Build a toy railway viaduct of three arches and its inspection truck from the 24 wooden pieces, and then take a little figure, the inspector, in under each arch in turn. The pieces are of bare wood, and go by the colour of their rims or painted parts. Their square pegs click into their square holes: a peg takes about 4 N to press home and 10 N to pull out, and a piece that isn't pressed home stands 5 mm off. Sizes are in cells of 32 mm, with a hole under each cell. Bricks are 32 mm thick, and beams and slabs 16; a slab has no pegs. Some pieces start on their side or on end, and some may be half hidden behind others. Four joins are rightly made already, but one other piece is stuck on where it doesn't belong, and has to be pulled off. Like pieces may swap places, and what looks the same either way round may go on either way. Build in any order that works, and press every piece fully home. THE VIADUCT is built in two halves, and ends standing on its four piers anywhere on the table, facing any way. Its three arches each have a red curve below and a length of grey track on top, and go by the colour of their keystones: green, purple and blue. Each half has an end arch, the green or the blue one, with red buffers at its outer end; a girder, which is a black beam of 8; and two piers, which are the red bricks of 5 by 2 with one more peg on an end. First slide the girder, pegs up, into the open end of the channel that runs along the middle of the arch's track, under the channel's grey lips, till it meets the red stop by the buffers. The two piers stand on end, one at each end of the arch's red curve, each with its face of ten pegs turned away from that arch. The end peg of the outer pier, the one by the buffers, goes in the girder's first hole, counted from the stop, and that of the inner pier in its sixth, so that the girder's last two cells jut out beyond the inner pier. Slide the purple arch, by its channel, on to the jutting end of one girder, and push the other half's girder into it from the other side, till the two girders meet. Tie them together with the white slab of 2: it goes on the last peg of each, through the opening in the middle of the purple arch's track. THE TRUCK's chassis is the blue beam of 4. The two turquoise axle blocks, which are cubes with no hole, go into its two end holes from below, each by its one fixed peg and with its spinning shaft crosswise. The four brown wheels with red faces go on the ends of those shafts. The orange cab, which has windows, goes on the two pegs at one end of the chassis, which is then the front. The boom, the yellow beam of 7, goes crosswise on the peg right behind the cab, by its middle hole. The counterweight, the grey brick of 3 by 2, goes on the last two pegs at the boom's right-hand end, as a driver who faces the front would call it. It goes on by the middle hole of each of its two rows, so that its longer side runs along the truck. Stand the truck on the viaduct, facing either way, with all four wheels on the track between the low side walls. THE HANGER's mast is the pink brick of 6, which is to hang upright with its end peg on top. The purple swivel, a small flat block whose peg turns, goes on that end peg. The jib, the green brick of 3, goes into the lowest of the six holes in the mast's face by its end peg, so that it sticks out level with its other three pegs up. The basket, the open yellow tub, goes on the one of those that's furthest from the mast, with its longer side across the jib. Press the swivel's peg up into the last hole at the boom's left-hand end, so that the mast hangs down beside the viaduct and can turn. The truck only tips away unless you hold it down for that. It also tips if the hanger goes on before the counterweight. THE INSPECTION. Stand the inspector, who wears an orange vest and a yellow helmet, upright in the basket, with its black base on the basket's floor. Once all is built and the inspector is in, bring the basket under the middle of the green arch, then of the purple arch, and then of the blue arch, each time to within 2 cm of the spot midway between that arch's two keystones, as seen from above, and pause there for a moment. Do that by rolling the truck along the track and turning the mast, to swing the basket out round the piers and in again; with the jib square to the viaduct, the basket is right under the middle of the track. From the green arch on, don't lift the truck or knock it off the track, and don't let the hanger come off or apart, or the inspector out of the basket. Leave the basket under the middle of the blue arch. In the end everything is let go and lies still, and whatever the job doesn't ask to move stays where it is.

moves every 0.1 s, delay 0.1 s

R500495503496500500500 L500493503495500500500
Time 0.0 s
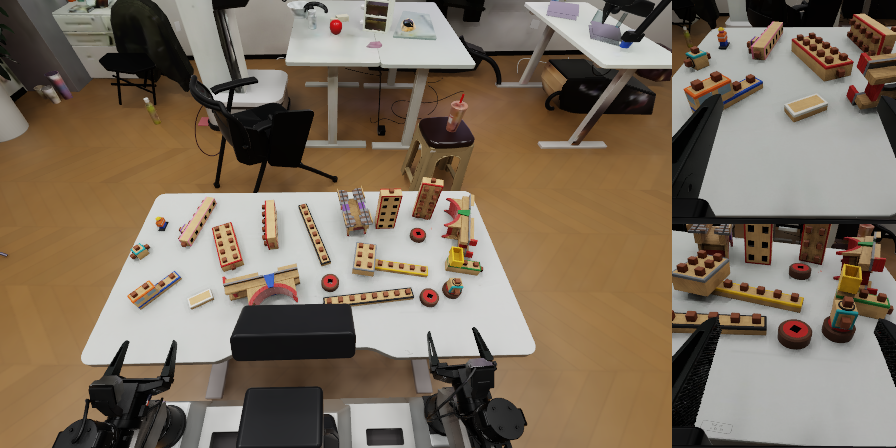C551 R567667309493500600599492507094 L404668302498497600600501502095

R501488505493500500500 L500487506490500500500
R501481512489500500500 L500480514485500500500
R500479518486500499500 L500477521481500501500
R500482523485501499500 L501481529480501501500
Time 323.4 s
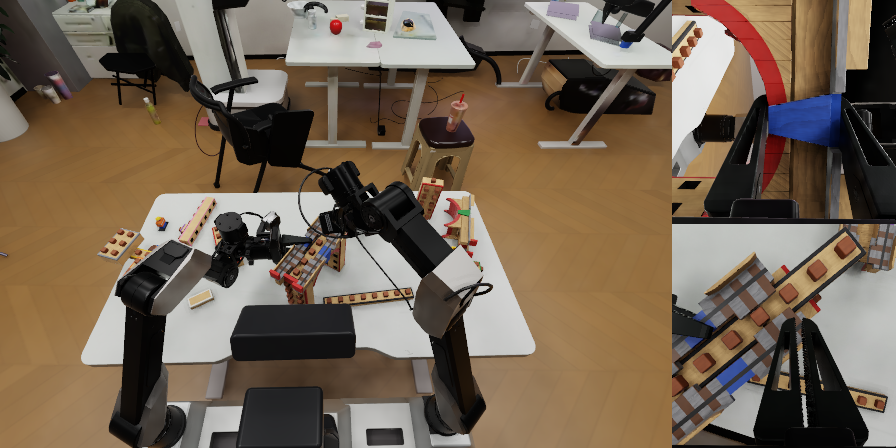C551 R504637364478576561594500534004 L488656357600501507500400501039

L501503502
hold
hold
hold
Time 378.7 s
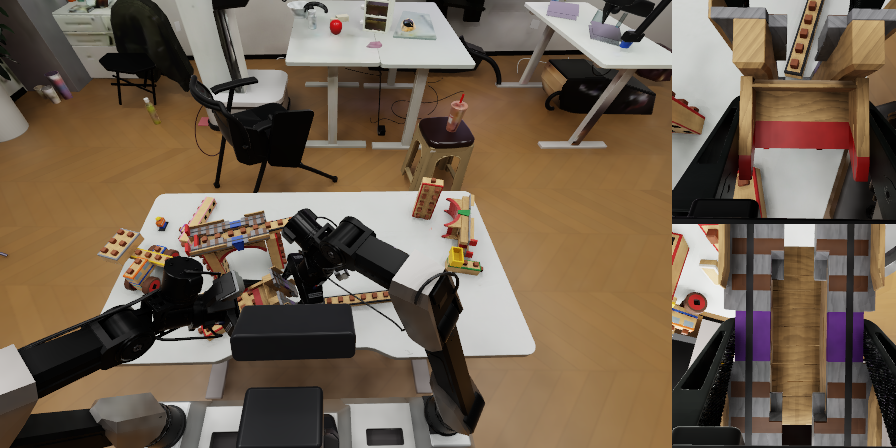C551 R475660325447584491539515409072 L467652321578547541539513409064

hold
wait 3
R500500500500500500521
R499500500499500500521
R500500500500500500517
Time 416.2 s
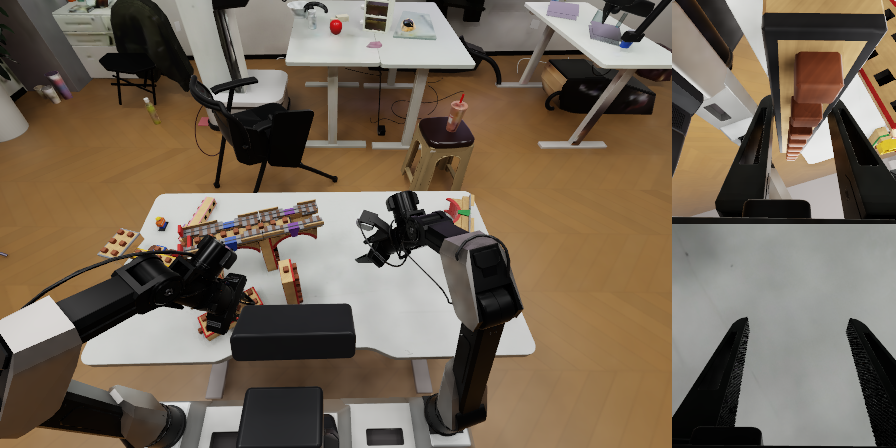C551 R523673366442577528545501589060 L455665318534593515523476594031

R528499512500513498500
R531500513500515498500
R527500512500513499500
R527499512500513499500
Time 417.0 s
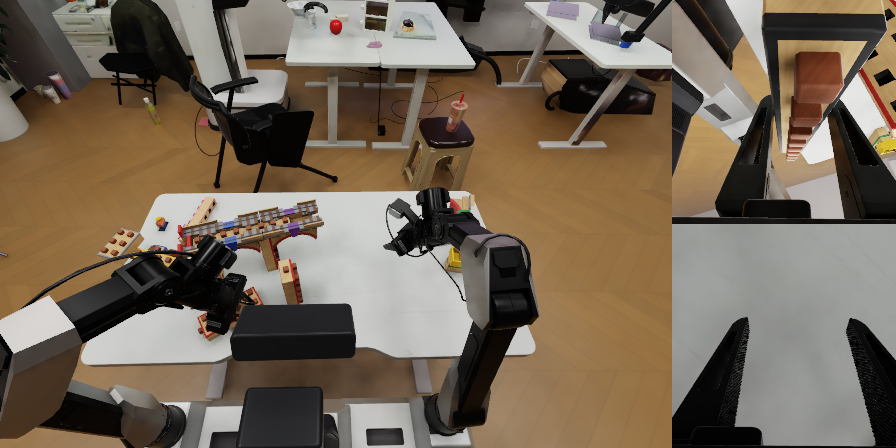C551 R543674376459580545572498569060 L455665318534593515523476594031

R527499512500513499500
R527499513501513499500
R532501515500515498500
R527500512500512498500
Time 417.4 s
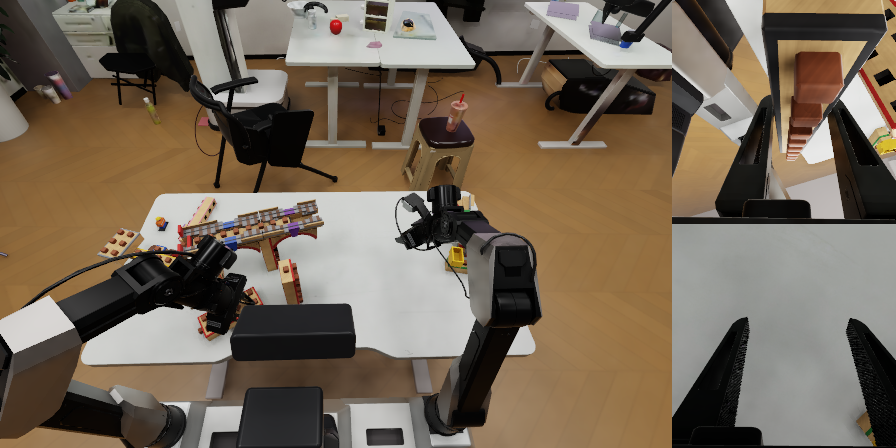C551 R554673381470580552584496554060 L455665318534593515523476594031

R528500512500513498500
R532500513500516498500
R527500512501512499500
R527500512500512499500
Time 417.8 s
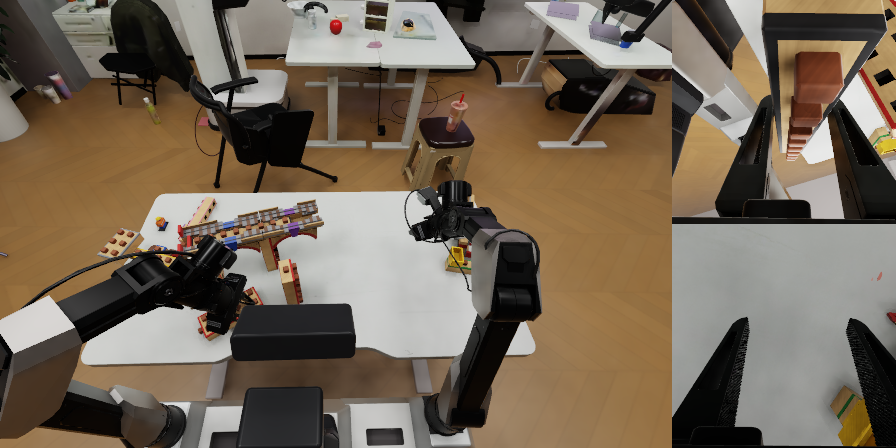C551 R565673386483581556593494537060 L455665318534593515523476594031

R533500514500516498500
R527500512500513498500
R527501511500512498500
R532500513500515498500
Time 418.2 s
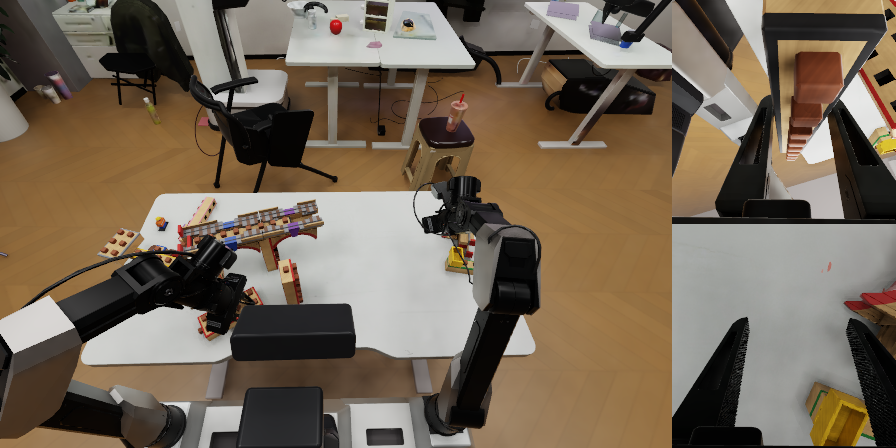C551 R576673391495581558598491520060 L455665318534593515523476594031

R527500511500512499500
R527501512500512499500
R532500513500516498500
R527500511500513498500
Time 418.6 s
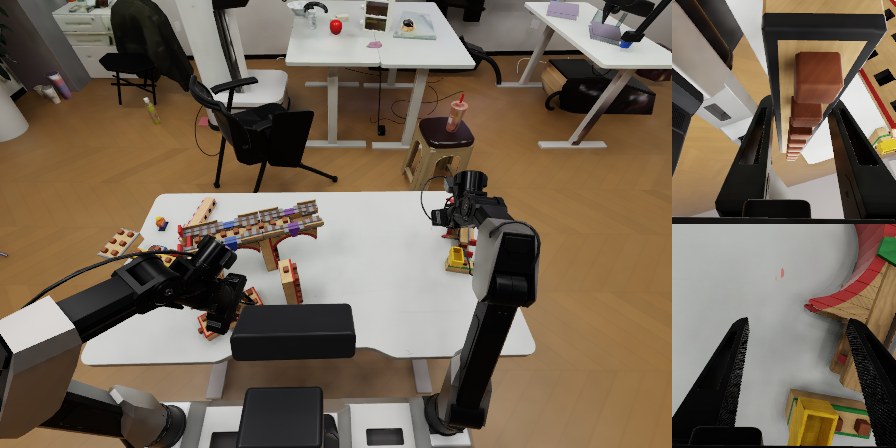C551 R586673396508581558599489501060 L455665318534593515523476594031

R524501510500511499500
R524500510500511499500
R524500510500510498500
R519501508500508499500
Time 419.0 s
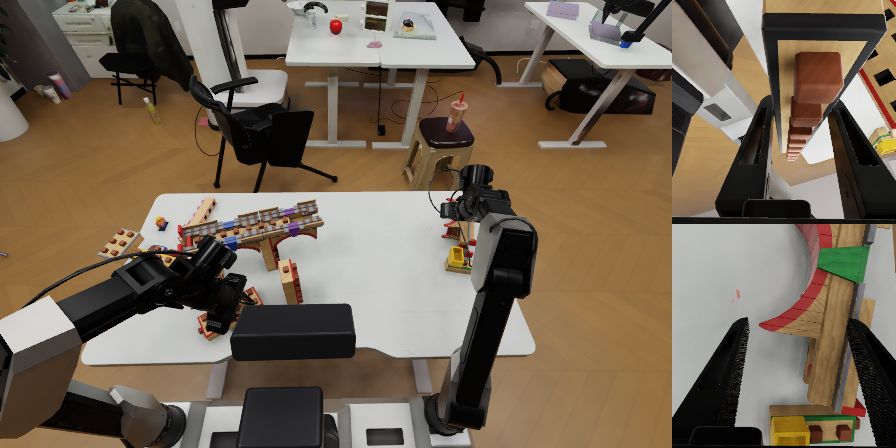C551 R596673400519581555598487485060 L455665318534593515523476594031

R514503507500506499500
R512504506500505499500
R509504505500504500500
R508504505500503500500
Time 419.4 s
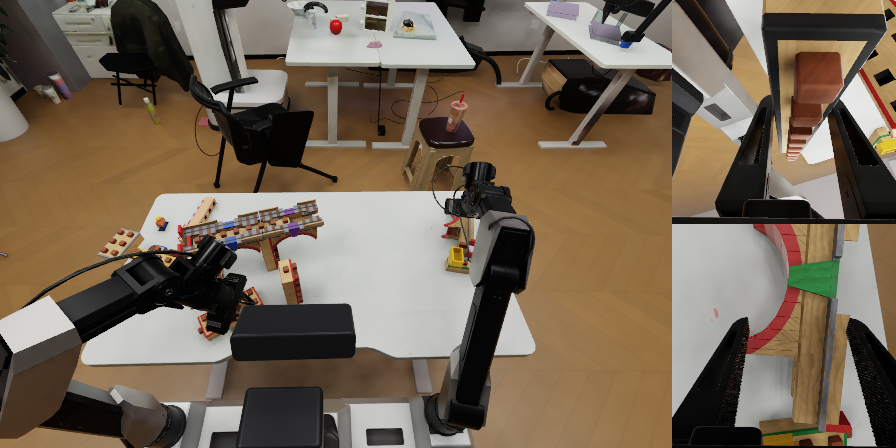C551 R601675403525581554596486477060 L455665318534593515523476594031

R508503504500503500500
R508503504500503500500
R509503504500503499500
R507502502
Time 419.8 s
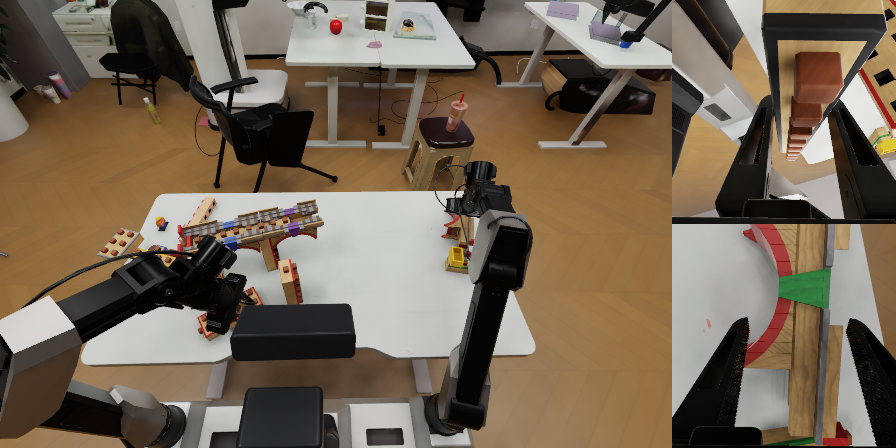C551 R603675405526581553596486474060 L455665318534593515523476594031

R503502501
hold
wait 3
R503505503
R505509505501501501500
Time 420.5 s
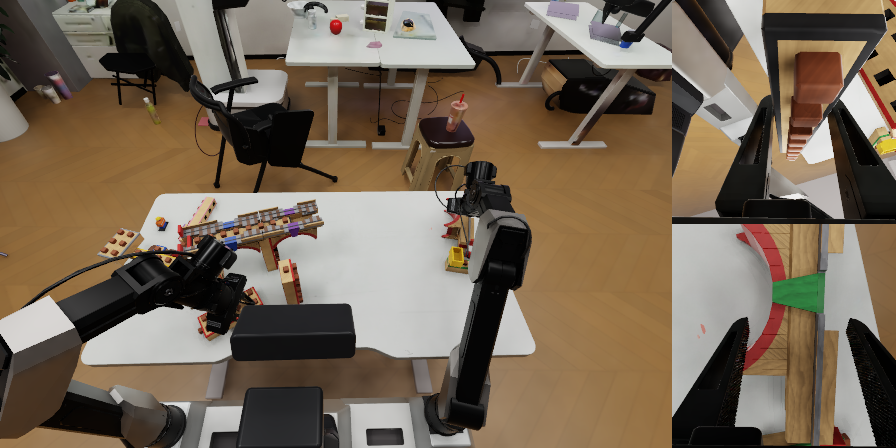C551 R604676405527581553595485473060 L455665318534593515523476594031

R507515507
R507516508
R505515506499501501500
R503512505
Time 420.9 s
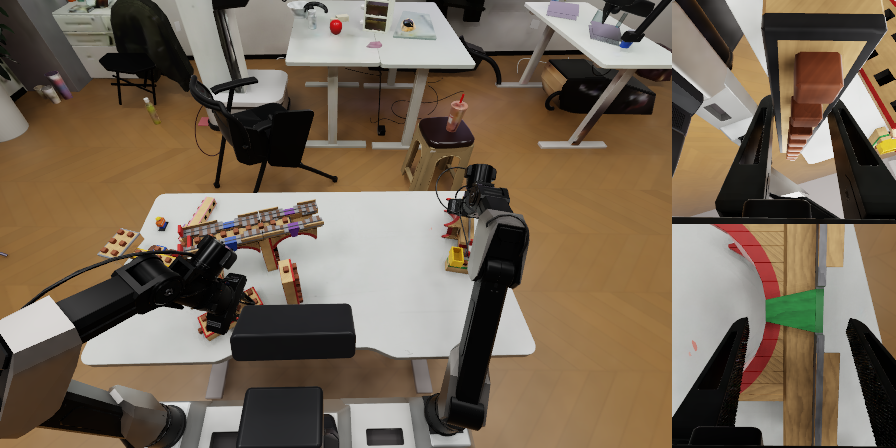C551 R606681408528580553595486472060 L455665318534593515523476594031

R503508505
R503507505
R503506505
R502505504
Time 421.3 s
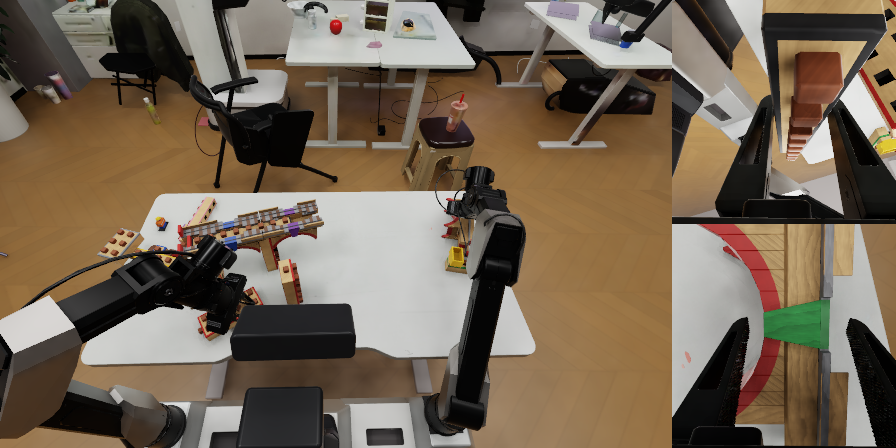C551 R607684410528581552595486471060 L455665318534593515523476594031

R502505503
R502505504
R502505503
R501503502
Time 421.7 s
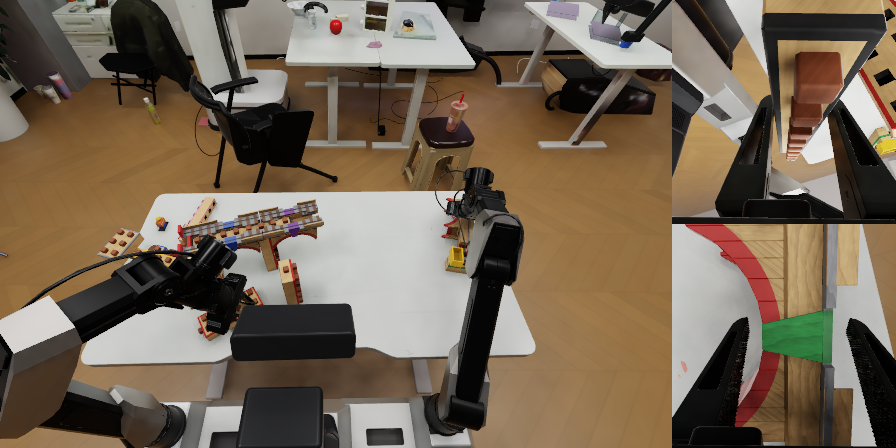C551 R608686411528581552595486471060 L455665318534593515523476594031

hold
hold
hold
hold
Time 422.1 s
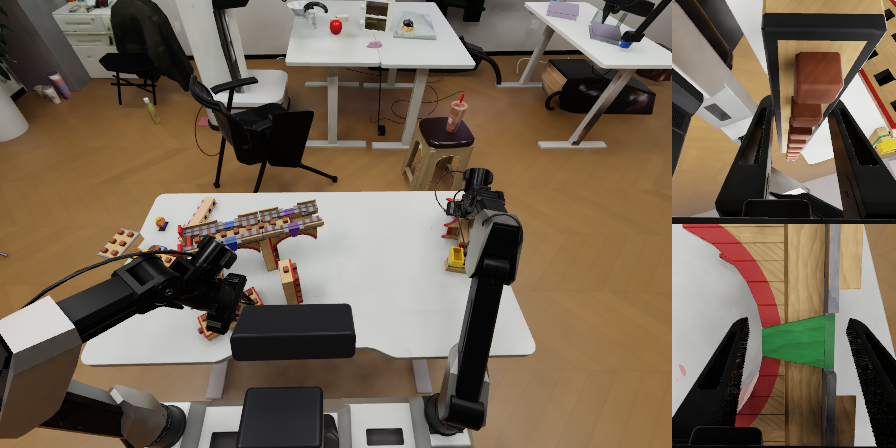C551 R608687411528581552595486471060 L455665318534593515523476594031

R500500501500499499500
R499501502500498499500
R498501502500498499460
R498501500499499500460
R499501500499499500460
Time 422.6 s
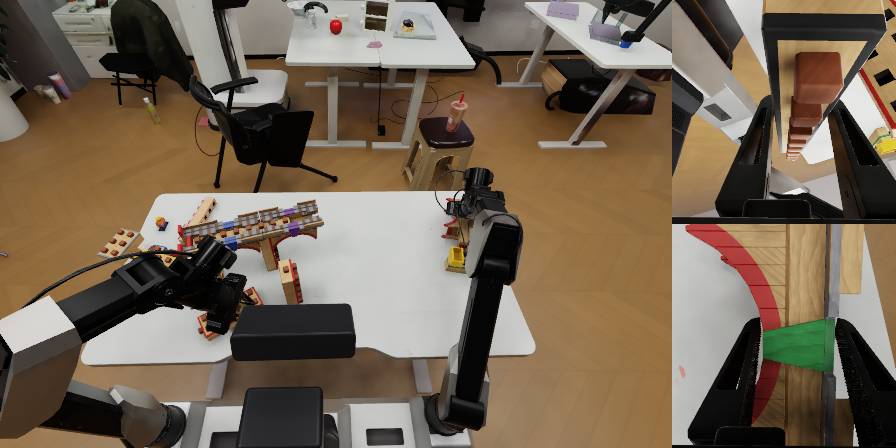C551 R608687412527580553595486472042 L455665318534593515523476594031

R499502500500500500463
R499502500500500500463
R499501500500500500463
hold
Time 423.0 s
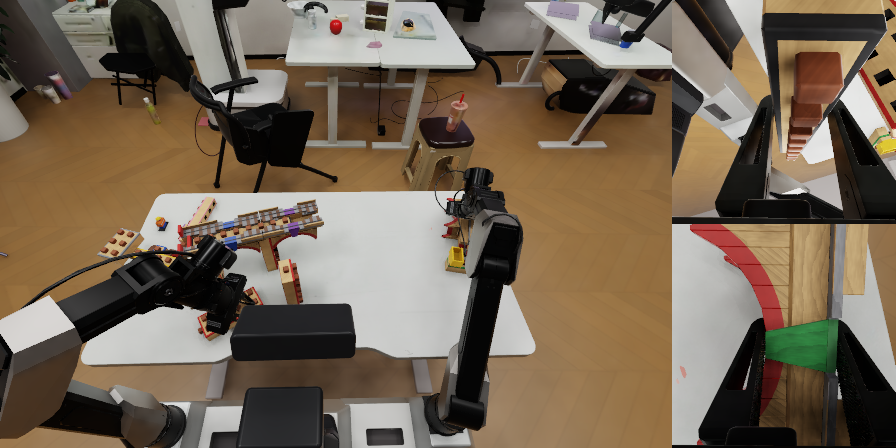C551 R608687412527580553595486472038 L455665318534593515523476594031

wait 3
R500495500 L501499500503505501490
R500489500 L502499500505509501490
R499481500500499499490 L502499499507513501490
R498473502502498499490 L503499499508516501490
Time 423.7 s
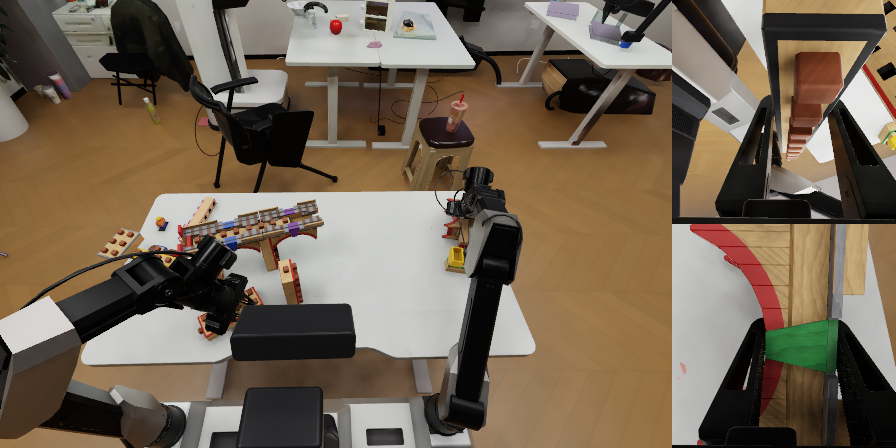C551 R608686411527582551595486473039 L455665318534593516532473591031

R492465504504494498490 L504498500509516501490
R486462504504490498490 L504498500509516501490
R481463503504488498490 L504498500510517501490
R481463503505488497490 L504497501510517501490
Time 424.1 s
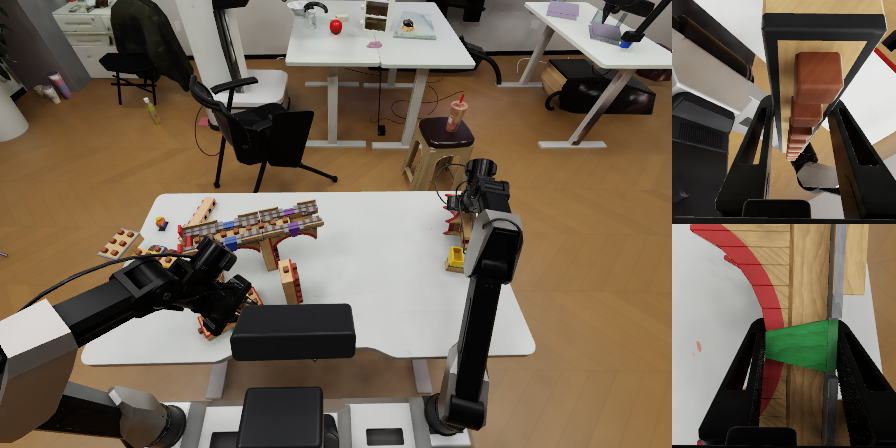C551 R604678411523582553597485482039 L456664318536591519553463576031

R481466501505488497490 L503497501510516501490
R480467500504488498490 L503497501510516501490
R480468498504488498490 L503496501511516501490
R480469499505488497490 L504495502511515501490
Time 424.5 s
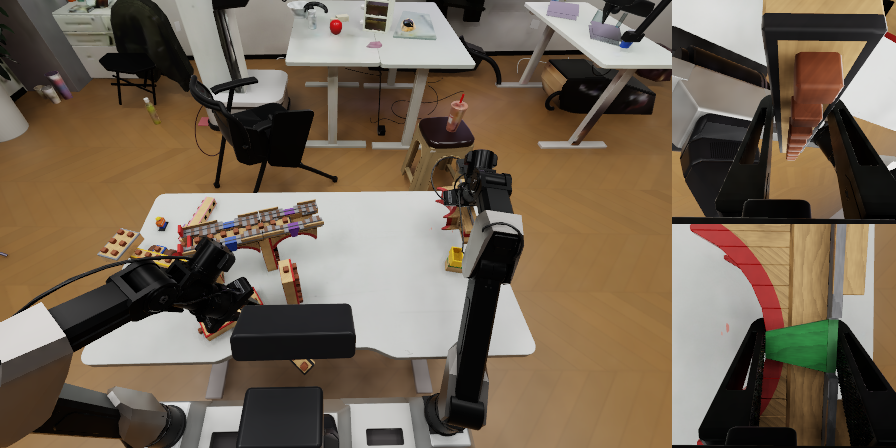C551 R597669410515580558598482499038 L457663318539589523571455555031

R480471497504488497490 L503494502511515501490
R480472496504488497490 L503493503512515500490
R480473497504488498490 L502491503513514500490
R480474496504487498490 L502491504513514501490
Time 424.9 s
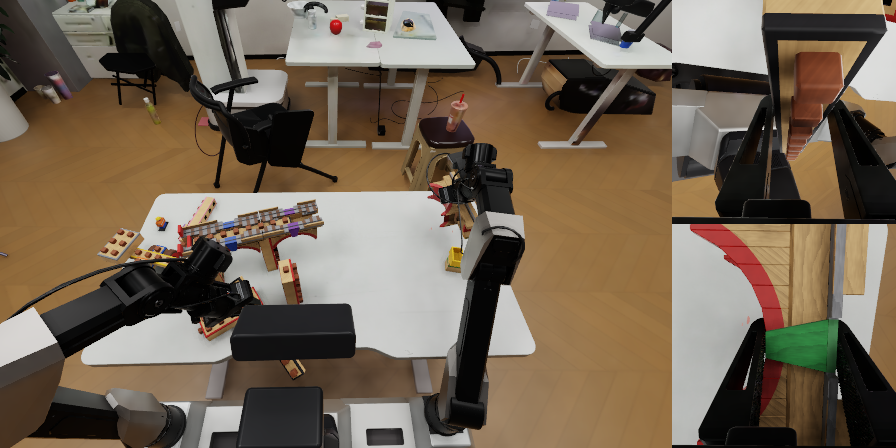C551 R589661408507579561597479515038 L458661319543586528581450530031

R480476496504487497490 L501489504514513501490
R480478495504488497490 L501489505514513500490
R479479495504488498490 L501486505515513500490
R479480495503488498490 L500486505515512501490
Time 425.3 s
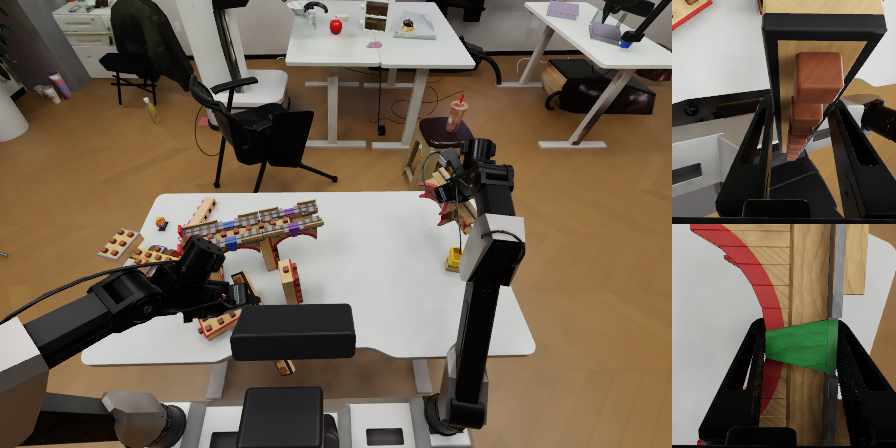C551 R582656406498577563592476532038 L458657320548581535586449502031

R480483494503488498490 L500485506515511501490
R480484496504488498490 L499484507515510501490
R480484494503488498490 L498483507516510501490
R480485494503487498490 L498482506517510501490
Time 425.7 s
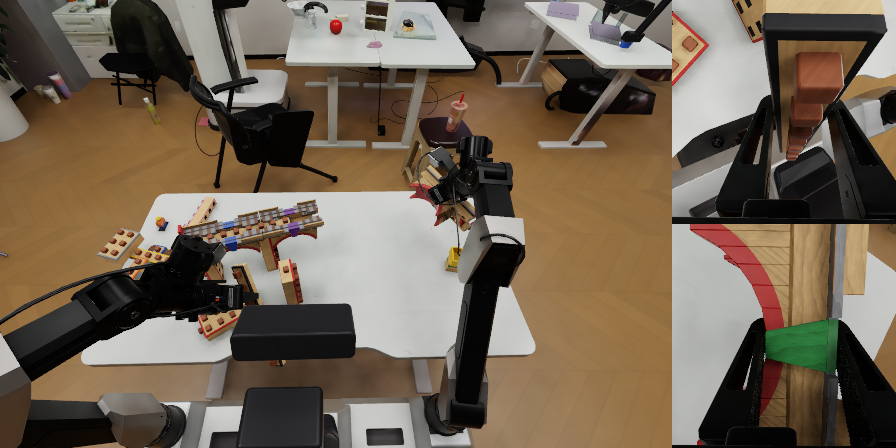C551 R574652403489577563584474547038 L458652322552574542585454477031

R480486495503487498490 L497481506517509501490
R481487494503488498490 L497481505517509502490
R481487494504488498490 L496481505517508502490
R480487493503488498490 L496480505517508502490
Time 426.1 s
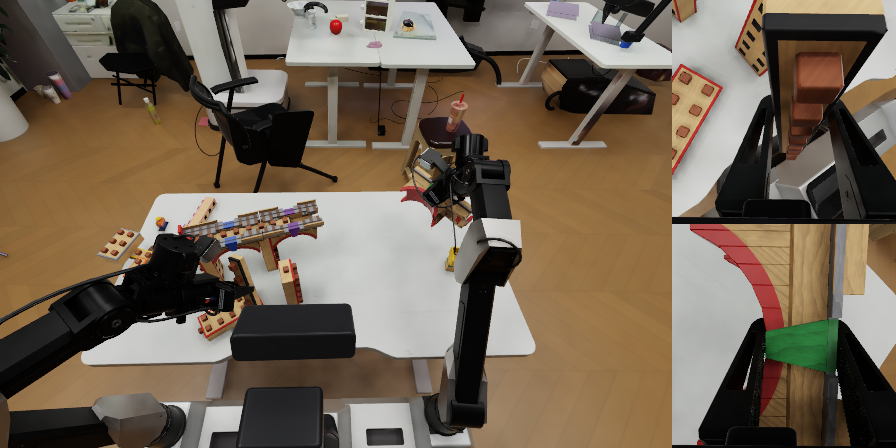C551 R567650401480577560574471561038 L457644324556565551582465454031

R480486492503487499490 L496480504517508503490
R480487494504487499490 L496480503517508503490
R482489493504488498490 L496480502518507503490
R481489492504488499490 L495480502518507504490
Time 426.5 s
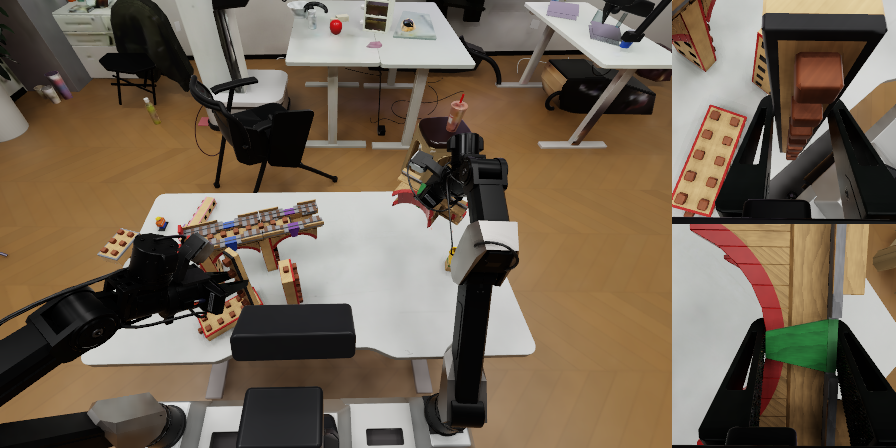C551 R560648397471577557561469573038 L455637325560556558576483438031

R480487491504488499490 L496482500517508505490
R481487490504487499490 L496483499516508505490
R481488490504487499490 L497484497516508505490
R482489491504488499490 L497485496516508505490
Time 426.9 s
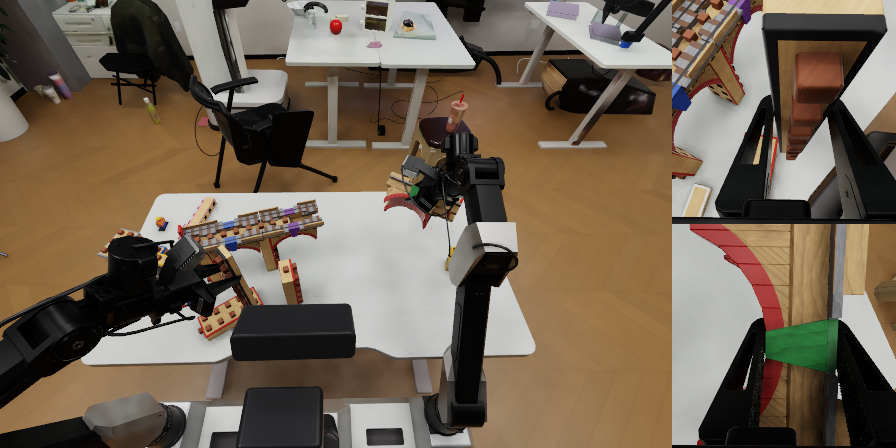C551 R552646393462576553547467582038 L453631325562547562568506427031

R481489491504488499490 L499488494516509505490
R481488490505488499490 L500490492515510506490
R482489490505487500490 L501493490514511507490
R482489488505487500490 L502495489514512507490
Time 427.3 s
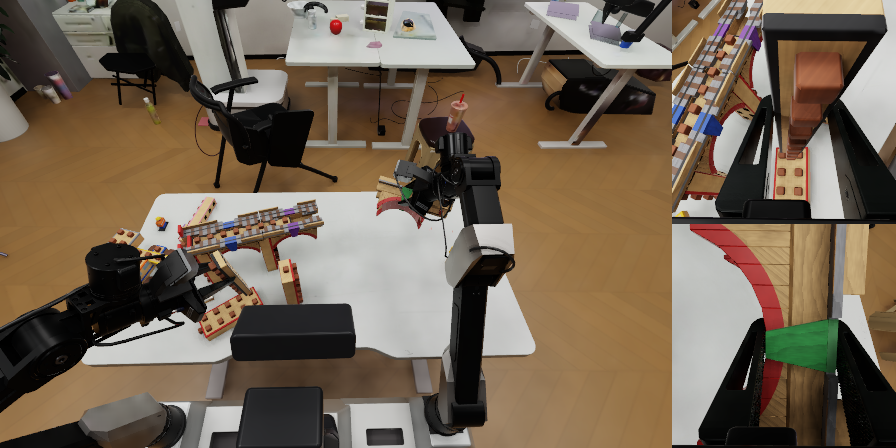C551 R546644390455575548532463587038 L453627322566540563556529422031

R483489488504488500490 L503497487513512507490
R482488488505488500490 L504500486513512507490
R483489488505488500490 L505501485512513507490
R483489487505488500490 L505503484512514507490
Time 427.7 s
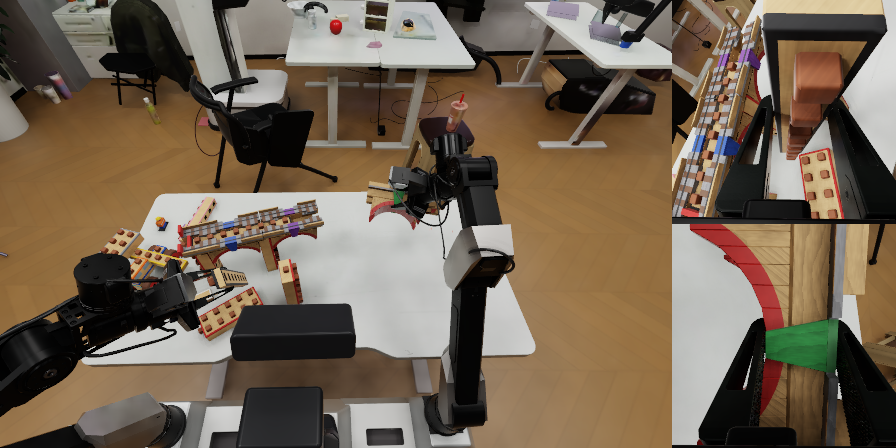C551 R539643385447573542516460590038 L454626317572538558537549421031

R483489486505488500490 L505504484512514507490
R483489486506487500490 L504505483511514506490
R484490486505487501490 L505506483511514506490
R484489486505488501490 L504506483511514506490
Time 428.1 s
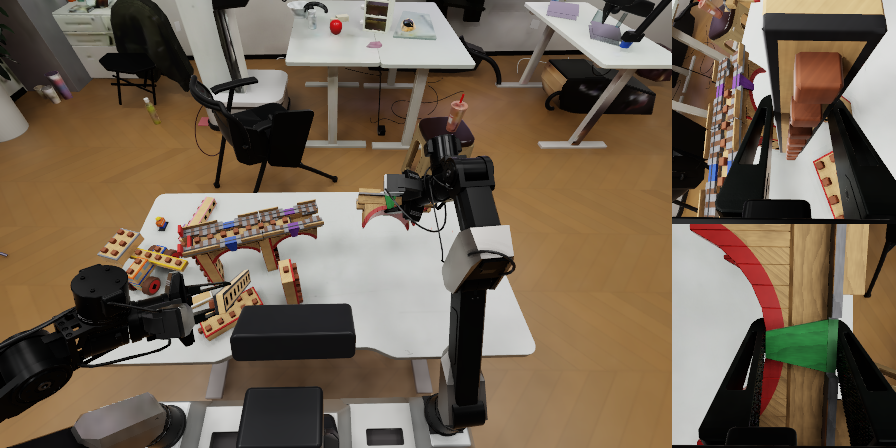C551 R533641380440572536500456590038 L456628311579538549515565425031

R484490486506488501490 L505506482511514505490
R484490486506488501490 L504507482512514505490
R485490485505488501490 L504508482512515505490
R485490486506488501490 L503508482512515505490
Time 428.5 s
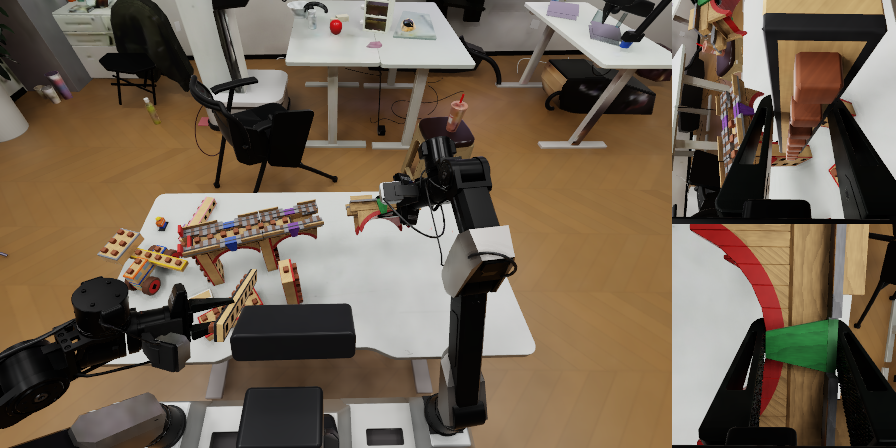C551 R528639374434570529486451586038 L457632304584538538494577436031

R485491487506488501490 L503508483512514505490
R485492485506488502490 L503508483512514504490
R486493486506488502490 L503508483512515504490
R487495485505488502490 L503508484512514504490
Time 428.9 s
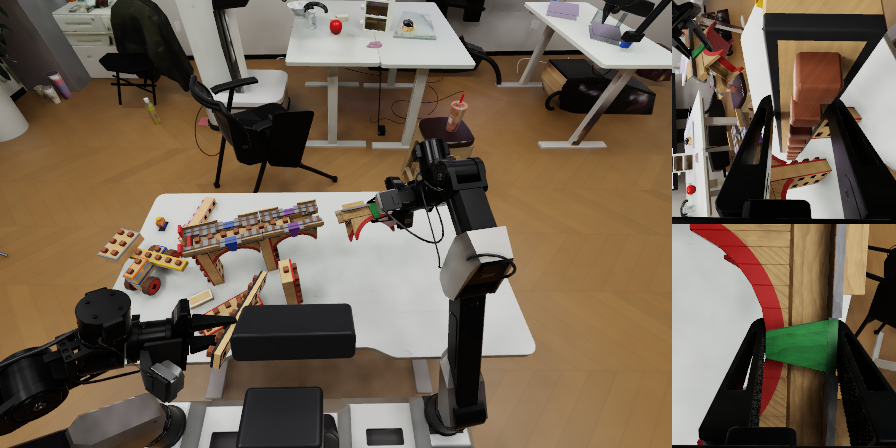C551 R523638369429567521473446580038 L458635297588540527476585453031

R486497486505488502490 L503509485513513504490
R486498486505488502490 L503510486513514504490
R487499487505487502490 L503511488513514504490
R487500488505488502490 L504512491513513504490
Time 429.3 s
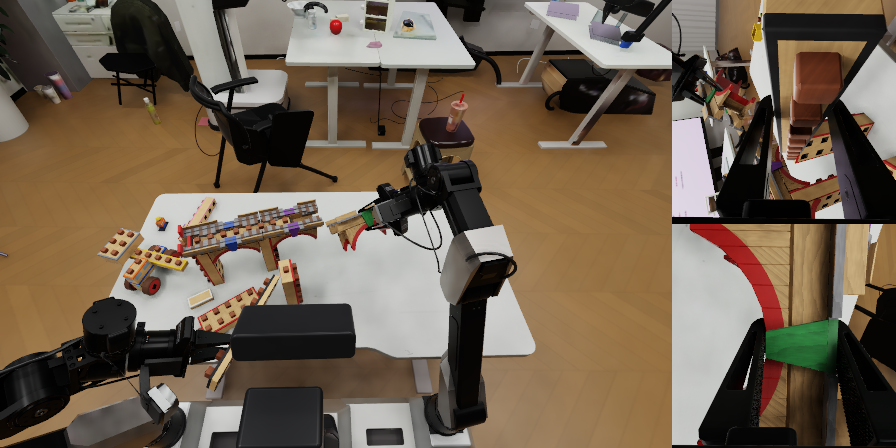C551 R518639364425565512461442571038 L460639292589543517462589476031

R487504488504488502490 L505513494514512505490
R487506487504487502490 L506515496514511506490
R488507488504488502490 L508517499514510507490
R488507488504488502490 L508518502514510507490
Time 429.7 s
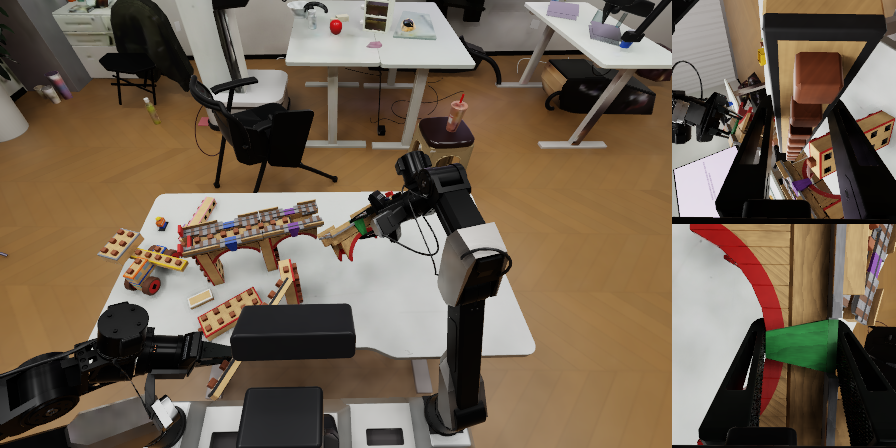C551 R514643359423563502450438561038 L461645289588547511453588502031

R488508487504488503490 L509519505514510508490
R488509487504488503490 L509520507514509509490
R493505492502493502490 L507513504508505505490
R494503493502494502490 L506510504506504504490
